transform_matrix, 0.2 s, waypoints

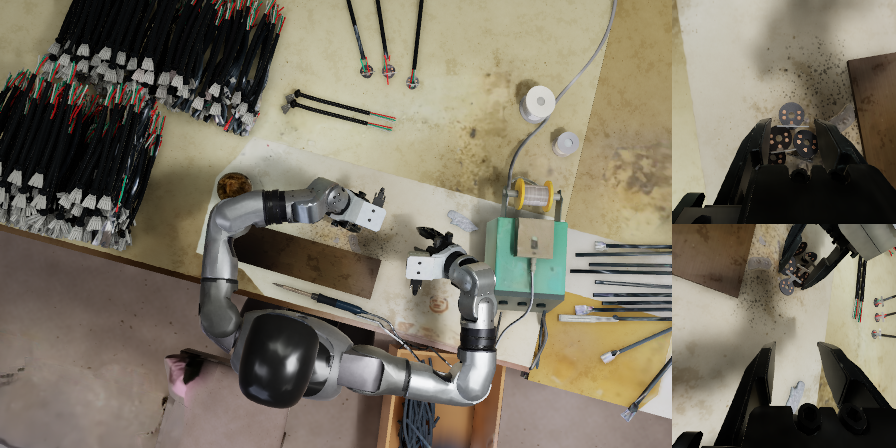R 263 -180 86, 31 59 -75, 85 19 49, 39. L 280 -64 24, -6 -49 -87, -98 17 -2, 41. Camera 112 -58 1452, 10 3 -99, 28 -96 0
right matrix: -0.430 0.849 0.306 0.263 0.788 0.187 0.587 -0.180 0.441 0.494 -0.749 0.086; gripper: 0.039
left matrix: -0.162 -0.985 -0.064 0.280 -0.856 0.173 -0.488 -0.064 0.492 -0.024 -0.870 0.024; gripper: 0.041

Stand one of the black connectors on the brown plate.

right matrix: -0.431 0.849 0.305 0.263 0.788 0.189 0.587 -0.180 0.441 0.493 -0.750 0.086
left matrix: -0.158 -0.986 -0.058 0.280 -0.857 0.166 -0.488 -0.065 0.491 -0.028 -0.871 0.019; gripper: 0.035
